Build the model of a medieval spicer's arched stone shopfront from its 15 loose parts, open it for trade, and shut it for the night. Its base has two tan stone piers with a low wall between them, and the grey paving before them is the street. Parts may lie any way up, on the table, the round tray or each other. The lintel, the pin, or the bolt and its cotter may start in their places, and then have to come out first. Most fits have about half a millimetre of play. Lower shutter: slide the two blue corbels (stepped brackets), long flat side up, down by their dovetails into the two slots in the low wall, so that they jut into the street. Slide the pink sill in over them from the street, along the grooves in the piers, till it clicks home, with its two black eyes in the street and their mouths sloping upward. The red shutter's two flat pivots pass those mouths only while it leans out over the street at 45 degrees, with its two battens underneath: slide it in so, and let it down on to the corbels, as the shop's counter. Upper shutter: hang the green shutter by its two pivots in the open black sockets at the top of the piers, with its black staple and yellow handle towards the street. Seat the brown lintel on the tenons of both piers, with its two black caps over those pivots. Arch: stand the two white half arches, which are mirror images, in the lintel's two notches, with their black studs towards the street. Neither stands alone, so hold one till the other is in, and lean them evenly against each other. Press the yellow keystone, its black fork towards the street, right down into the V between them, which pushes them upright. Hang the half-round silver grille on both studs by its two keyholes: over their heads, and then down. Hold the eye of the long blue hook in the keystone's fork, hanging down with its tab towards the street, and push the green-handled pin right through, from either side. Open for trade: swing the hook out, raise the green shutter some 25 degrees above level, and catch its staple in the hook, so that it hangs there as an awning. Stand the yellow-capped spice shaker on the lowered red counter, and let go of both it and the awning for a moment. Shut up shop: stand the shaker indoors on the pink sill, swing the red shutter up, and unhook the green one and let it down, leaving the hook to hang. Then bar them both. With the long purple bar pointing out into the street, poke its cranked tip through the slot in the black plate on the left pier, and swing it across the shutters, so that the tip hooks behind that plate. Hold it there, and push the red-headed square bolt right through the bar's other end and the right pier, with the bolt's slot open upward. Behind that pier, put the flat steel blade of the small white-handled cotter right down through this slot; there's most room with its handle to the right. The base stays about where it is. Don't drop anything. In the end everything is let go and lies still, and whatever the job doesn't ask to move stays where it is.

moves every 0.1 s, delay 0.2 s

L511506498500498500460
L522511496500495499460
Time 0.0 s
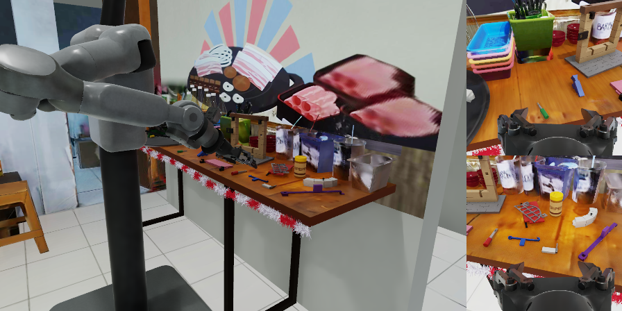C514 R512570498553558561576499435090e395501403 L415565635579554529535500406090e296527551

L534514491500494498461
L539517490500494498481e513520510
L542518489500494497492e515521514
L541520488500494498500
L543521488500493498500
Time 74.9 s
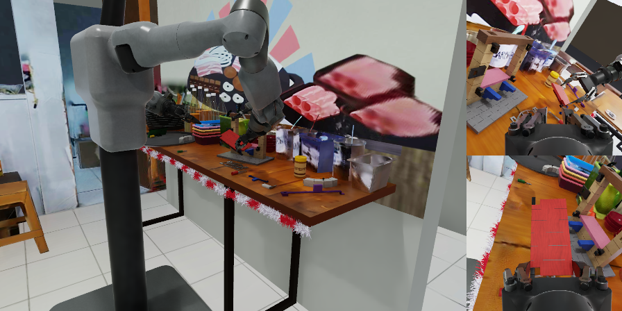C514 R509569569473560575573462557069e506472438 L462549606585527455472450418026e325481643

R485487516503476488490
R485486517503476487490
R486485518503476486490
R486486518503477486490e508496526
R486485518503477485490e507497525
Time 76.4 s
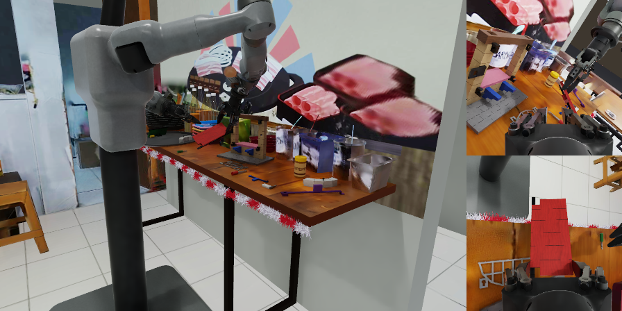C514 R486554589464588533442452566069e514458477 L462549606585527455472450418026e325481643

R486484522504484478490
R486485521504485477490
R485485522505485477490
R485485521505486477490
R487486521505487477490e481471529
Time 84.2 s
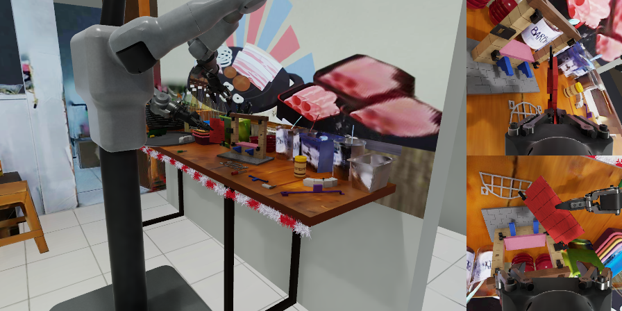C514 R490531604526576560423479561086e509443480 L479558601588540474520420444006e343482651

R523517493512515515500 L516506500484483509495
R525521492512516515500 L516506500484483508495
R525525492513516516500 L519505503485482507495
R525528491513515517500 L519506503485482507495e517523500
R527532490512515518500 L519505504487484505495e512531498
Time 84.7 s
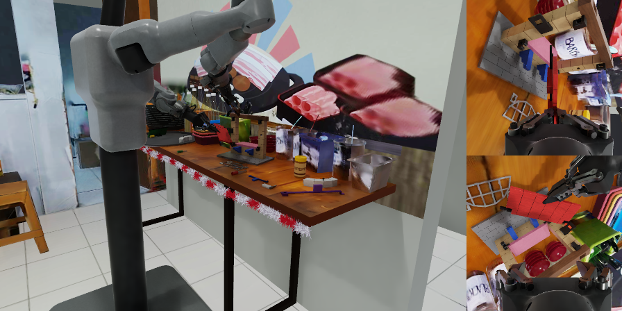C514 R502536603526567570451447569086e513458466 L487561604586549489547414481006e351488652

R529534491512515518500 L519505506487484504495
R528536492513515519500 L518505506489486503495
R528538492513514519500 L517504506489487502495
R525538491510512517500 L516504506490487502495e505546484
R523537492508510514500 L516504506491487502495
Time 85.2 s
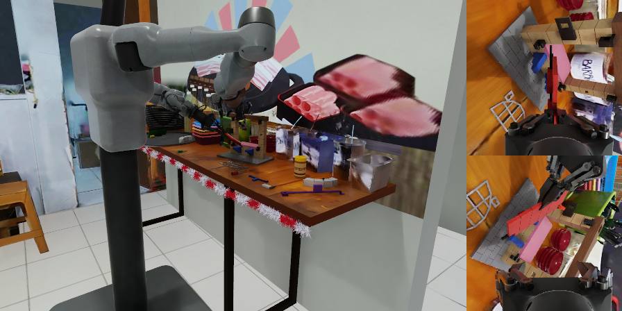C514 R514549601524556579488421560086e513476455 L496563607583556501555418515006e356504650

R517529495507508511500 L517504507490487502495
R514526495506507509500 L518505508490486502495e514540480
R507515497503503505500 L518505509491486501495
R504508497 L517505507491487500495
R502500500 L515503508493490500495e513527482
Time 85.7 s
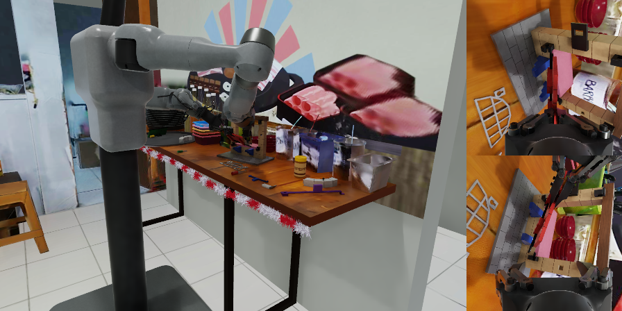C514 R522563598524550583513413548086e512487451 L504565611579560511551424541006e362524642

R502500500 L512504505495492501495e511526481
L506503504497495501495
L502502500
hold
hold
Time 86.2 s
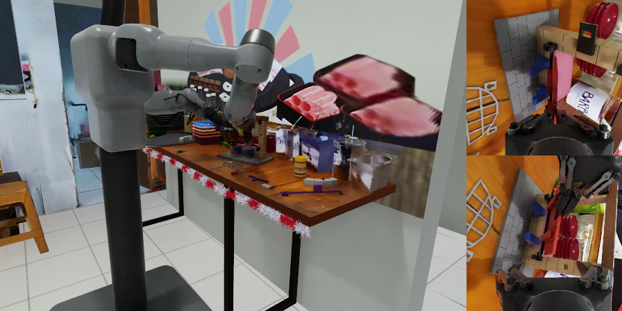C514 R523564598524550583514414548086e512487451 L510566613577561516545429554006e367534635

hold
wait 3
L502502501
L503504502
L504504502501500499495e499513489
L503502501e498516486
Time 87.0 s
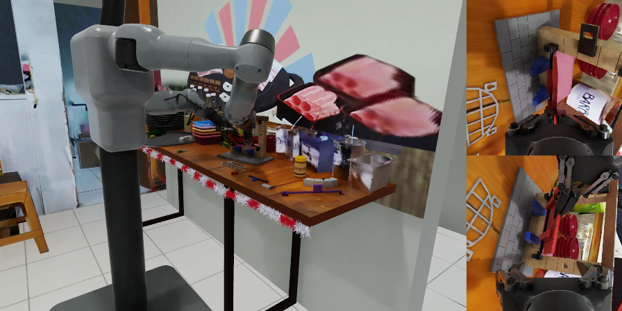C514 R523564598524550583514413548086e512487451 L510567613577562516545429555006e367535634

L501502498
hold
hold
hold
hold
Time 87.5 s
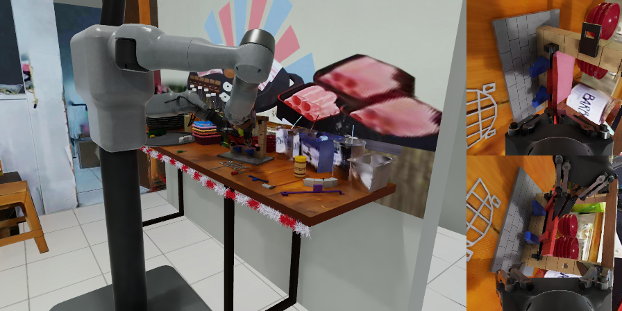C514 R523564598524550583514413548086e512487451 L511568614577561517544429554006e367539631

L501501501
L502503503
L503504504
L503504504e499515485
L502502502e499515485
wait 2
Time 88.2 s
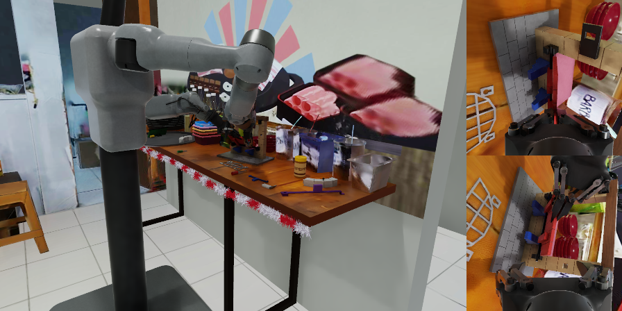C514 R523564598524550583514413548086e512487451 L512570615577561517545428554006e367541628

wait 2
L501502502
L502503503
L502503503
L501501501e500510488
Le499510489
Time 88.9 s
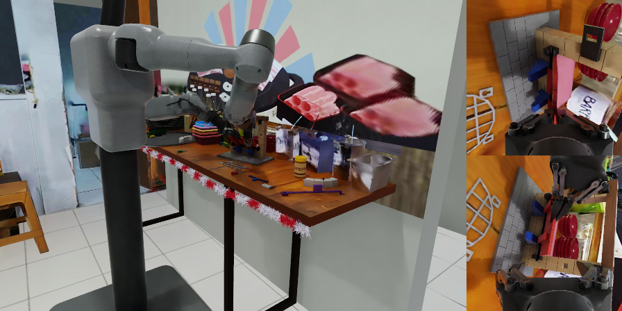C514 R523564598524550583514413548086e512487451 L513570616577561517544429554006e367543626

hold
hold
hold
L500500501500501501532
L500500501500501501532
L500500502500500500525
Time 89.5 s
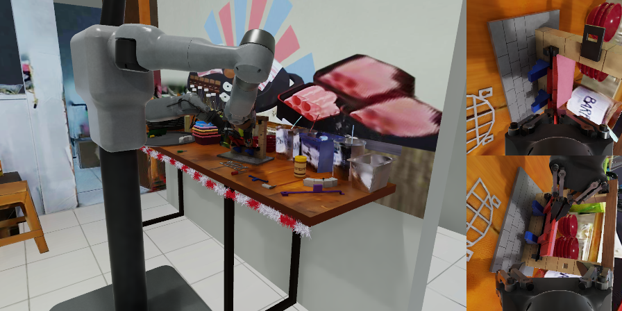C514 R523564598524550583514413548086e512487451 L513571615577561517545429554009e367546624

L499501500500500500508
hold
hold
hold
hold
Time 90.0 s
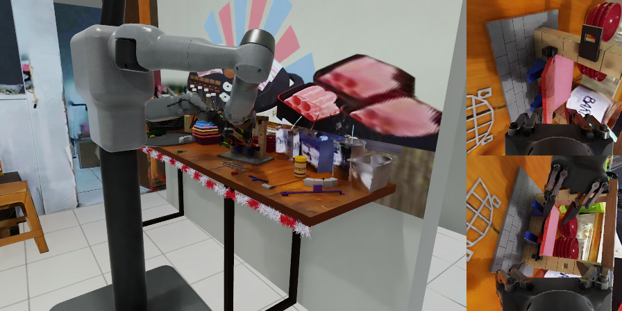C514 R523564598524550583514413548086e512487451 L513570616577561517545429554037e367546624

L497506497
L495511494
L494514493e493515481
L496514494e493518477
L498513496
L499512500
L500510501
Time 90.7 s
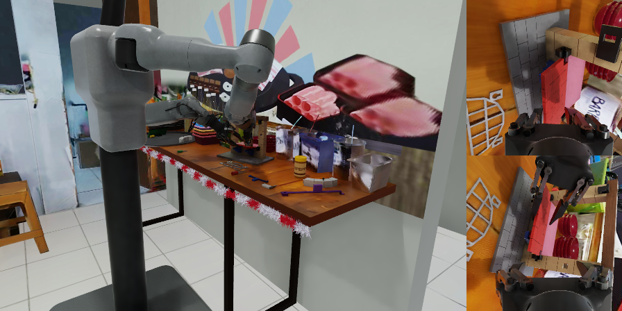C514 R523564598524550583514413548086e512487451 L511576613577561516545429554037e365550618

L500510500e498510484
L492500499e492510485
L484491497
L482482498
L482482497
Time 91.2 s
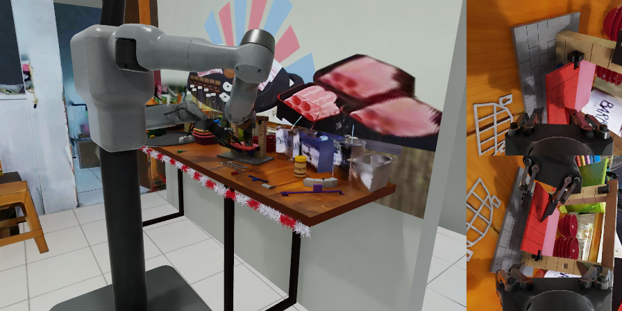C514 R523564598524550583514413548086e512487451 L509579613577562516546429554037e362553613

L489489497e491505491
L496496499e497507489
hold
hold
hold
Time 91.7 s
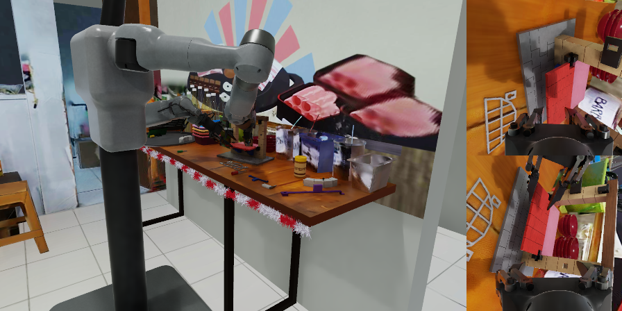C514 R523564598524550583514413548086e512487451 L503574612577561516545429554037e357553612

hold
R494486502498499507464 L492499501502500500500
R489473503497498515464 L484500503503500501500
R491457509497497519473 L477500510506501502500
R493457509495496521491 L474499516508502503500e477496498
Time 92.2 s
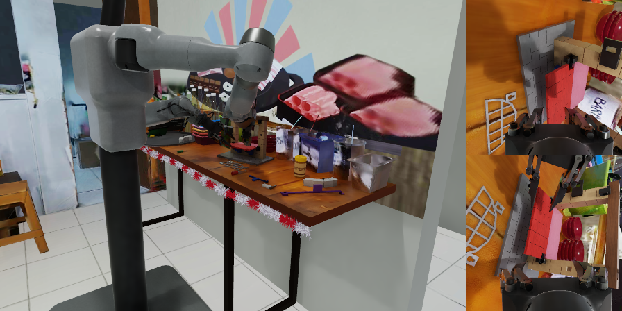C514 R520561598516556581524418552059e512485451 L500574612577561517546428552037e354553612

R499456514494497522500 L473499520509503504500e476496496
R501459517493498522500 L473500521508502504500
R504464521491498522500 L472499525510502504500
R505470523490497522500 L471499525510503505500
R509476525489498521500 L464500532512504506500e468478510
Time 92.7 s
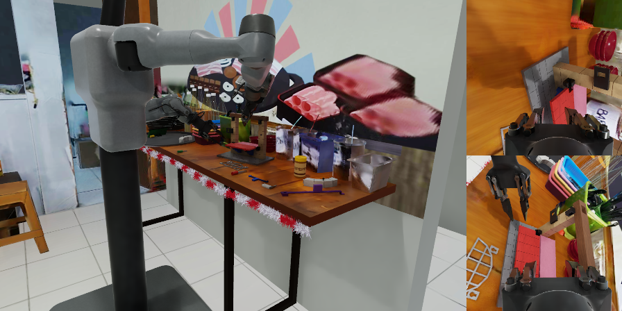C514 R516546602488567573550440563050e514478456 L488574621574563523552424540037e343548614

R511482526488498519500 L459499540515505508500e463472511
R512487526489498516500 L455501543516505509500
R512490525490499514500 L457499544516505509500
R511495523490499513500 L457500544515505510500
R511499521491499511500 L457499544515506510500
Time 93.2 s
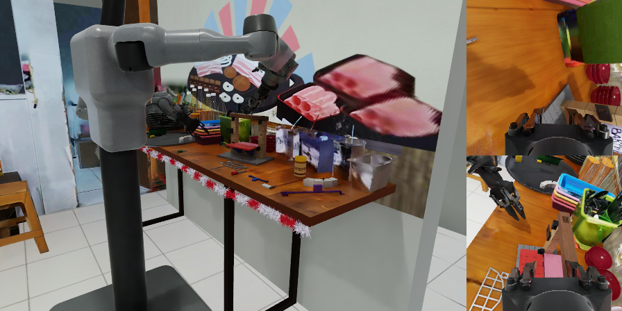C514 R520537612460571557563476574050e517474481 L468574639568566533564425516037e327533621

R509501519493500508500 L457500544515506510500e472451510
R508502516494500506500 L457501544514505511500e477450508
R505502512495500505500 L457502546514505511500
R504502511497500504500 L457500547514506512500
R501502506e492497521 L456503546513505513500
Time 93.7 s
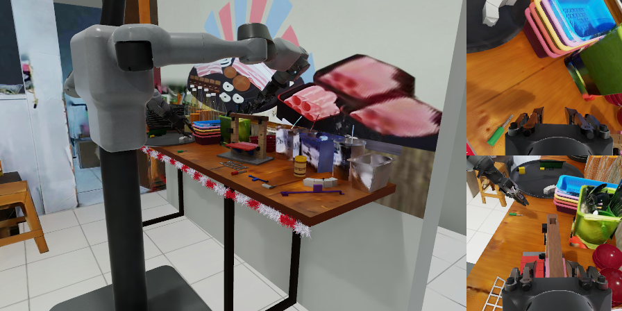C514 R525536619448571547564497576050e513475506 L447574661560567544577437490037e312509627

R500502503e496494509 L458502546513505513500e481499482
R503503498 L457502548513504513500
R502500499 L457500549513504512500
L458500549512505513500
L457501549511505513500
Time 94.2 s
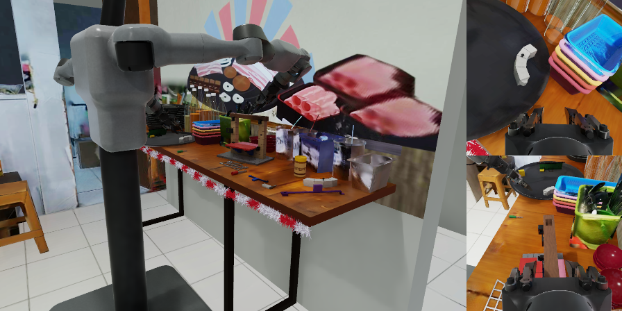C514 R525537622445570546564500576050e511475513 L426574683550568554586461468037e305497625

L459499550511505513500
L457501550511504514500
L458500550511504514500
L459501549510505515500
Re499495503 L460500550510505515500
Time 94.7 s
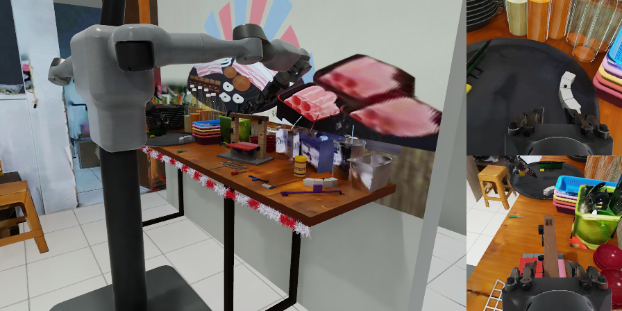C514 R525537622446570545564500577050e511475513 L404575709539567564588495452037e301495621

Re498494503 L460500551510504515500
R501501499 L460501551509504516500
L462501551508504516500
L467500547507504515500
L471500543506503513500
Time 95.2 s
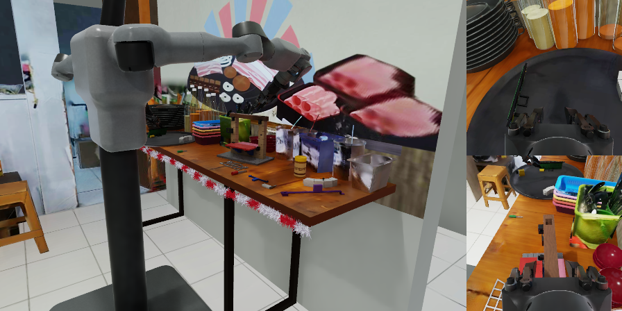C514 R525537621446570546564500576050e511473514 L387575731529565571581524446037e304491625

L483501534505502509500
L492501527503502507500
L497502513501501504500
L497500505
L498502500
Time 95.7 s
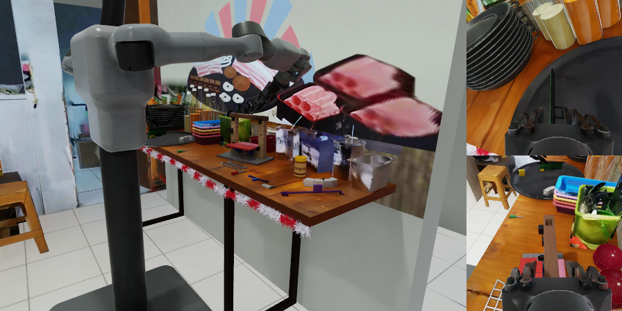C514 R525537622446570546564500577050e511473514 L378575748521563575572542444037e311485633

L499502500
hold
hold
hold
hold
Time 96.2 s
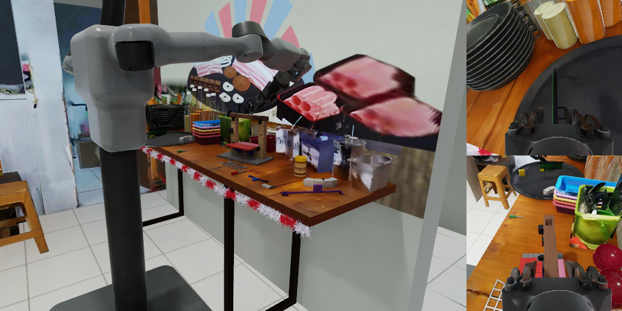C514 R525537622446570546564500577050e511473514 L378575749521563575572542445037e314484635

L503506507
L505511513
L503511515
L500511512
L500509509499500501500
L500506506
L499504506
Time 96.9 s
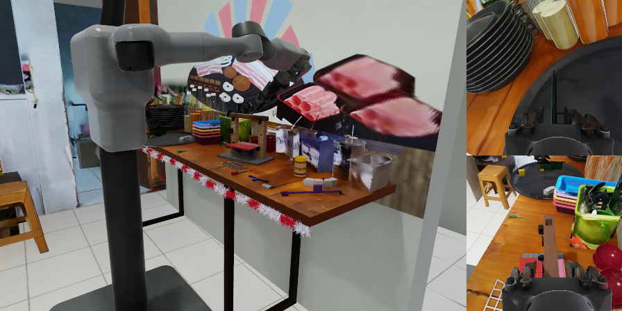C514 R525537622446570546564500577050e511473514 L380580754521563575572542445037e321480641

L500505505
L501504504
L500504504
L500504503
L500503503
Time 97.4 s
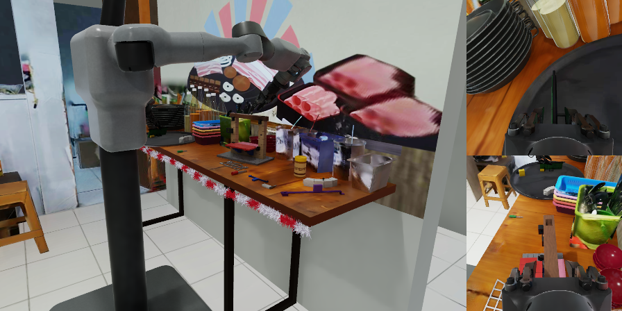C514 R525537622446570546564500577050e511473514 L381582757521563574572542444037e326478644

L500503502
L500501502500501500463
L500501500500501500463
L500500500500500500475
L500500500500500501492
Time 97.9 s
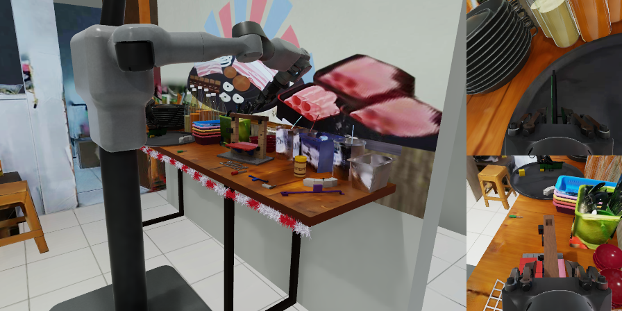C514 R525537622446570546564500577050e511473514 L381583758521563574572542444017e328478645

L500500500500500501492
L500500500500500500492
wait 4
R494508505 L500498499
R490514510 L500496499
R486517510 L501495500
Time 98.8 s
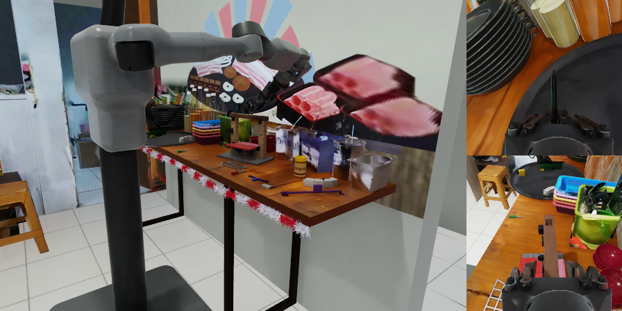C514 R525537622446570546564500576050e510473514 L381583758521563574571542444009e328478645

R488515508 L501494501
R491511506 L501495500
R493510504 L502494500
R494509504 L503492500
R495508503 L503492501
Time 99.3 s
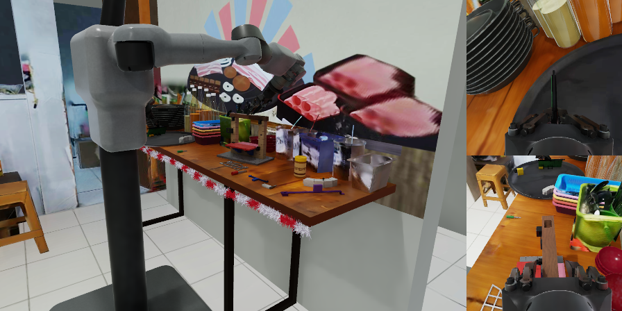C514 R521542626446570546564500577050e510475516 L380581758521564574571542444009e327478644

R496507502 L502494501
R497505501 L502493501
R497505501 L502492501
R498504501 L503491500
R498504500 L503493500
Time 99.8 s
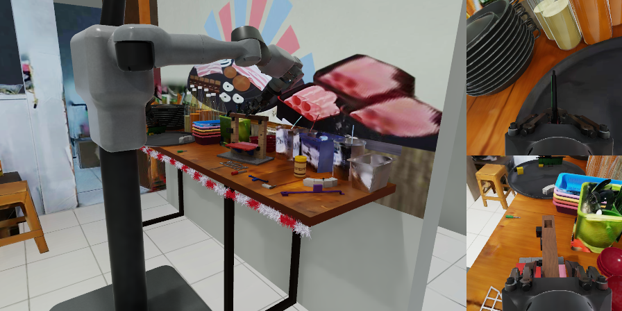C514 R519545627446570546564500577050e510476516 L380579758520564574571542444009e325478643

R499503500500499500462 L502496500
R499503500500499500462e499497503 L502497501
R500502500500500500472e499497502 L502498501
R501502499499500499487 L502498501
R500502499499500500487 L502498501
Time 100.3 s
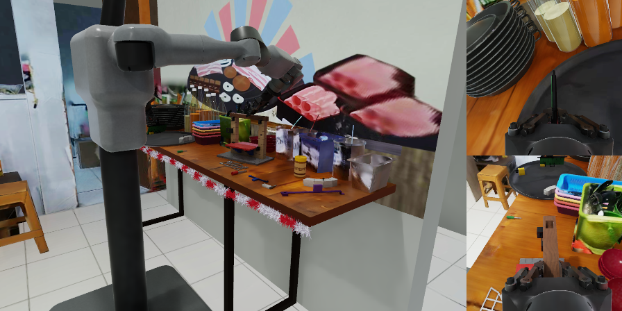C514 R518545628445570546563500577026e509476517 L380577757521564574571542444009e324479642

R500502499499500500487 L502498501
R501502500 L502498501
R500502500 L501498501
R500502500 L501498501
R500502500
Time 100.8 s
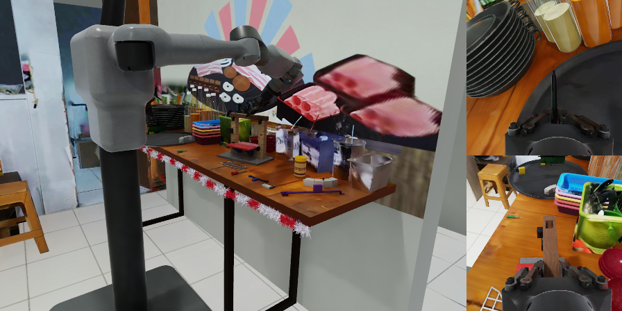C514 R518545628445570545563500577026e509476518 L381577758521564574571542444009e323479641

R500502500
R500502500
R500502500
R501502500
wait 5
R500498499 L501498484496503499492
R500494499 L501496469493506497492
R500487499 L507493455491508493492
R501480500 L515490448489510493492
R500480494501503500490 L525486446490511492492
R500483489501507499490 L529483448492511493492
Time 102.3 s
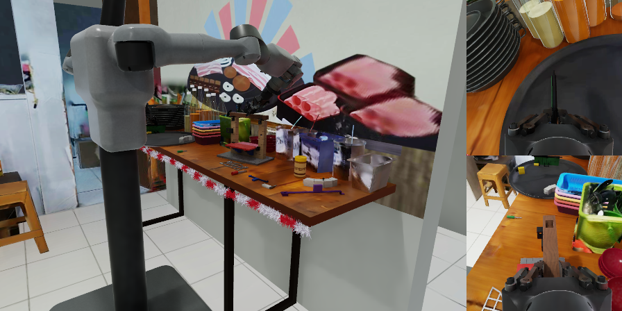C514 R518543627445571544564501577026e509474516 L381576744530570564567533433009e311486633

R499491479500510499490 L531486447493512494492
R499496474500512499490 L532486447493512494492
R497500468500514500490 L533488448493511495492e490496490
R497500465501516500490 L534487450494511496492e493492494
R496500461502518500490 L536488449495511497492
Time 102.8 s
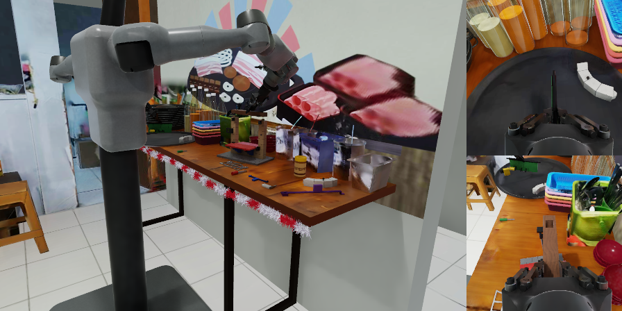C514 R518540621455572553576499565026e514467497 L395568718549574546555515418009e301494622

R495500458502519501490 L536488450495510497492
R494501457503520502490 L537488450495511496492
R495500458504520502490 L538487452496511496492e502490504
R493501456505521502490e483507433 L539488453496510497492e504487508
R494501456506522502490e478508435 L540489453496511498492
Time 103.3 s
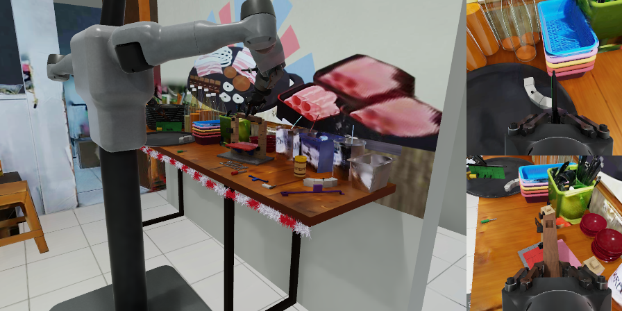C514 R518543603477571567594498535026e514467464 L413562694560574530539505408009e300492621

R493503457506520503490 L540489453496511498492
R494502461506518503490 L541489455497511497492
R495502468505515503490 L542488455497511497492
R494503474504512503490 L541490455497511498492
R497501486503506502490 L542490456497511498492
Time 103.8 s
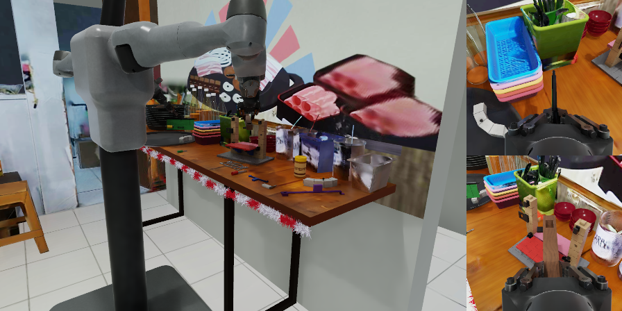C514 R516545583501564577600498500026e505473437 L433555672568572514522498403009e305487627

R497500495 L543490457497511498492
L543490459498512499492
L543490459498512499492
L542491462498511499492
L541493465498511499492
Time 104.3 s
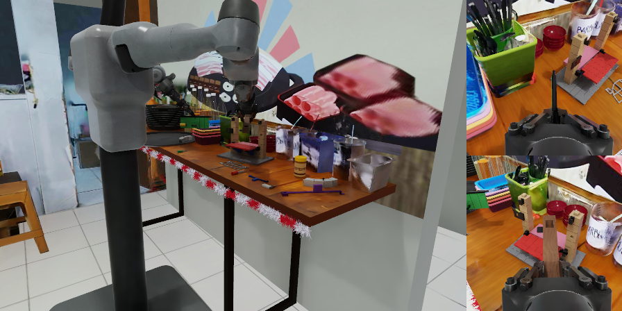C514 R515546578506562578600500492026e501475430 L455549651571571497502493400009e318481638

Re500494501 L535496471498509499492
Re501494501 L529497477498508499492
L527497480499507500492
R500498501 L528495480499507500492
L529495480499508499492
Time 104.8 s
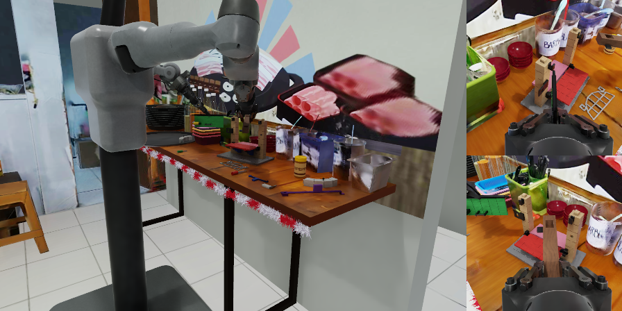C514 R515546578506561579600501492026e501474430 L473546636570569483485490402009e336474648

L529497481498508499492
L529498482498508500492e540482506
L530498483499508500492e542479504
L538498482500512500492
L547499479499516501492
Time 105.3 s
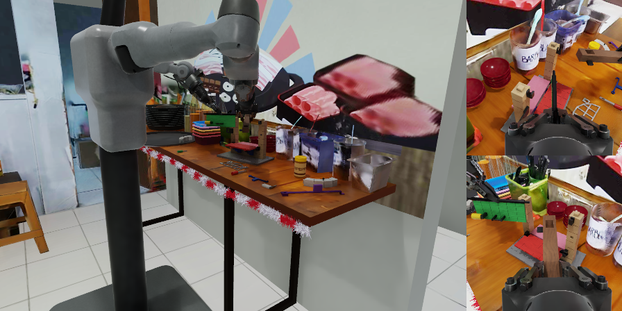C514 R515545578506561579600501492026e501474430 L489543625568568471470488405009e356468652

L549503486499516501492
L546504496500515501492
L534508506500512502492e554498489
L526508511500510501492
Re501494502 L516511514501507501492
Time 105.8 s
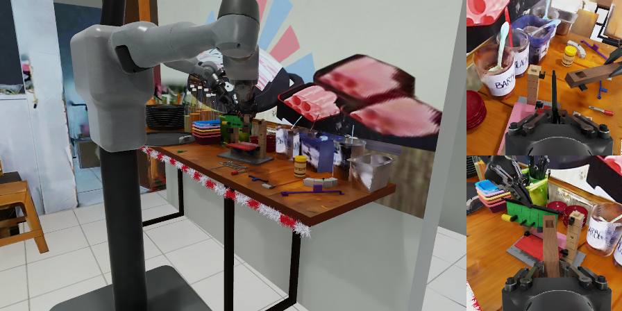C514 R515545578506561579600501492026e501474430 L510543616555568452445486418009e385463651

Re501494502 L513510512501505501492
L507506506
L502504504
L498503502
L498503501
